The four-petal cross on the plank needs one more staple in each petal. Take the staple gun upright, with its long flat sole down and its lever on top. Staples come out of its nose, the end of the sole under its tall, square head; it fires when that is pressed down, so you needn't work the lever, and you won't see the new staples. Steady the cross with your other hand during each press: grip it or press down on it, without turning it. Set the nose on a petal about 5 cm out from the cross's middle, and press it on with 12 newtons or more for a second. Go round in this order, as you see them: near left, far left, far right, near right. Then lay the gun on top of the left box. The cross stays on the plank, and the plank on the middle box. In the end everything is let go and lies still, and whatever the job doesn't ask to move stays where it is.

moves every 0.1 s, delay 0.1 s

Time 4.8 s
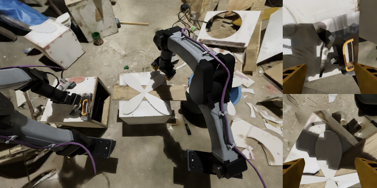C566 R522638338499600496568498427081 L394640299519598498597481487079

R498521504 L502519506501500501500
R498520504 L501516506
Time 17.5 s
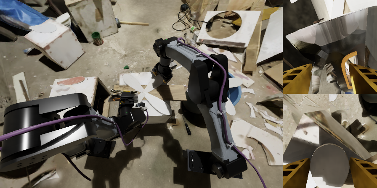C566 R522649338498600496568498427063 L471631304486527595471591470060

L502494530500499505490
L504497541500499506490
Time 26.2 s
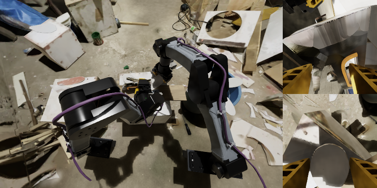C566 R522649339498600496568498427062 L489633322477523595467590471059

L499487482497503503490
L499490470498502502490
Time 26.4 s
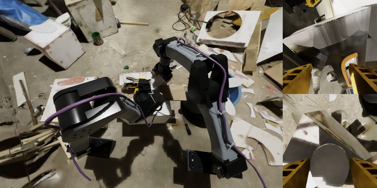C566 R522649339498600496568498427062 L489632322477524594465588469059

L497492458
L493493455
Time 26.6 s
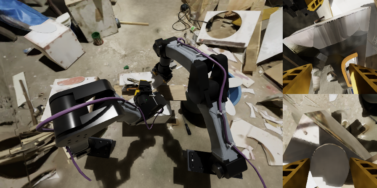C566 R522649339498600496568498427062 L490632318480526594463587468059

L487494457501496502490
L483495472502495502490
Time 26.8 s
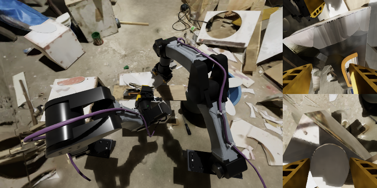C566 R522649339498600496568498427062 L492632310482527595463588468059

L483496485502495504490
L482496493502496504490
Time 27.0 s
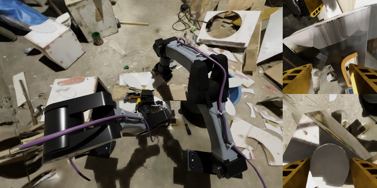C566 R522649339498600496568498427062 L492633306482527594466588468059

L485494496502497506490
L488493497502498507490
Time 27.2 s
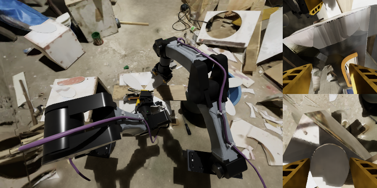C566 R522649339498600496568498427062 L491633305481527594469589468059

L489493497502498507490
L489493498502498508490
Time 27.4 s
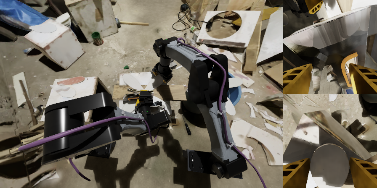C566 R522649339498600496568498427062 L491633305481528594469589467059

L489493498502499508490
L490497498502499507490
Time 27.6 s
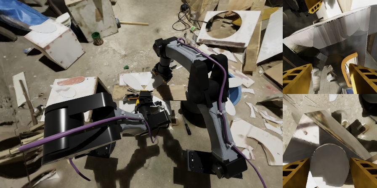C566 R522649339498600496568498427062 L491633305480527594468589467059

L492502498501499506490
L493507499501499505490
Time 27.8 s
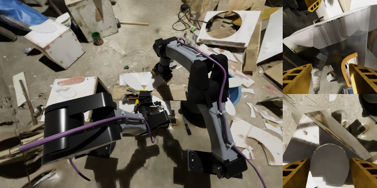C566 R522649339498600496568498427062 L490633305479526594467589468059

L494511499501500504490
L491519496495501509490
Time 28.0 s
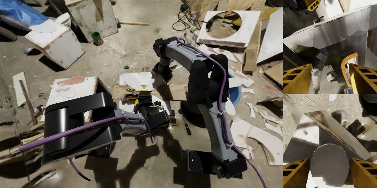C566 R522649339498600496568498427062 L490633305478526594466589468059

L486527492489503514490
L477544485478505522490
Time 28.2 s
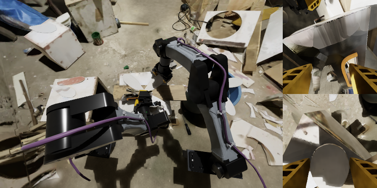C566 R522649339498600496568498427062 L490633305478525594466589469059

L468561479469508530490
L456576469459509538490
L443591460449511547490
L443589460450511546490
L444587461450510545490
L445587461450510545490
L445587461450510545490
L445587460450511545490
L446587460450511545490
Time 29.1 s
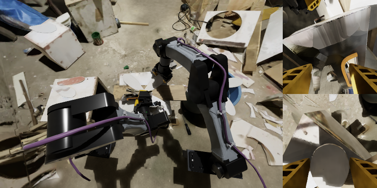C566 R522649339498600496568498427062 L490633305478524594466589469059

L446587460450511545490
L445587460450510545490
L445586461450510545490
L445586461450510545490
L445586461450510545490
L446586460450510545490
L445586460450510545490
L445586460450510545490
L445586461450510545490
L445586461450510545490
L462557474467507530490
L480529486484503516490
L483507492491501512490
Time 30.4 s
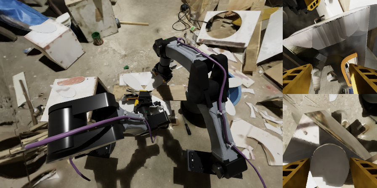C566 R522649339498600496568498427062 L490633305478524594466589469059

L487487496496500509490
R500500500500500500525 L479472494492497507490
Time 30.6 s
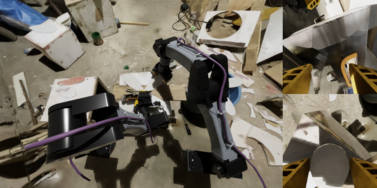C566 R522649339498600496568498427062 L489633305477525594466589469059

R500500500500500500525 L473460493489494502490
R500500500500500500521 L459466491483484488490
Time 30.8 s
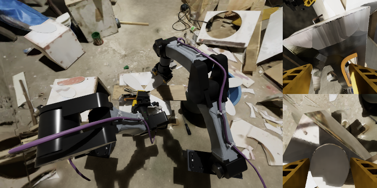C566 R522649338498600495568498427075 L486630304476527593462586465059

L445479489477475478490
L428499487468468471490
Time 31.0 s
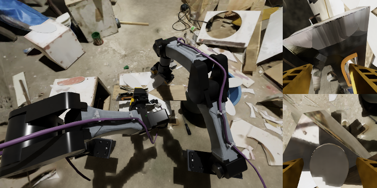C566 R522649338498600495568498427086 L483622303473534590473587459059

L419512483461467468490
R500495500 L421516482459468464490
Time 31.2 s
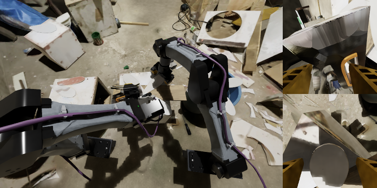C566 R522649338498600495568498427086 L473619304466550580496584445059

R500490500 L426519480459472462490
R500477500 L435521481461476461490
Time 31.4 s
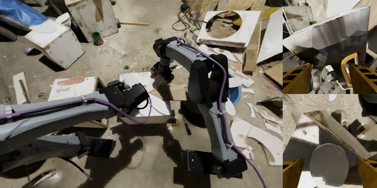C566 R522649338498600495568497427086 L458618305463568563524573436059

R500463501 L445522483463480459490
R508451500 L453523483466483458490
